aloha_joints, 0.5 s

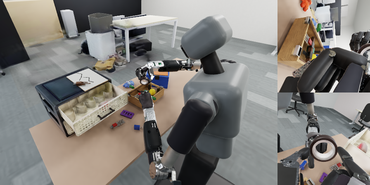R joints -78 -41 54 -78 -47 -10 35, 361 10 233, -52 82 -25, 74 58 34, 52, tips 23 8 163, 10 71 151, -2 34 79, -16 33 80, -26 24 71. L joints -24 21 -34 -110 -75 8 14, 348 23 137, 76 -62 -19, 7 -21 97, 0, tips -24 39 155, -10 47 144, 2 34 81, 17 33 81, 27 23 72. Camera -56 613 679, 49 -64 -59, -80 -61 0
[-0.421, 0.370, -0.598, -1.918, -1.317, 0.135, 0.247, 0.00, -0.024, 0.039, 0.155, -0.010, 0.047, 0.144, 0.002, 0.034, 0.081, 0.017, 0.033, 0.081, 0.027, 0.023, 0.072, -1.364, -0.718, 0.950, -1.367, -0.815, -0.170, 0.612, 0.50, 0.023, 0.008, 0.163, 0.010, 0.071, 0.151, -0.002, 0.034, 0.079, -0.016, 0.033, 0.080, -0.026, 0.024, 0.071]

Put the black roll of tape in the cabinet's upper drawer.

[-0.697, 0.743, -0.718, -1.879, -1.809, 0.251, 0.655, 0.00, -0.024, 0.038, 0.155, -0.010, 0.047, 0.144, 0.002, 0.034, 0.081, 0.017, 0.033, 0.081, 0.027, 0.023, 0.072, -1.364, -0.718, 0.950, -1.367, -0.815, -0.170, 0.612, 0.01, 0.023, 0.008, 0.163, 0.010, 0.071, 0.151, -0.002, 0.034, 0.079, -0.016, 0.033, 0.080, -0.026, 0.024, 0.071]
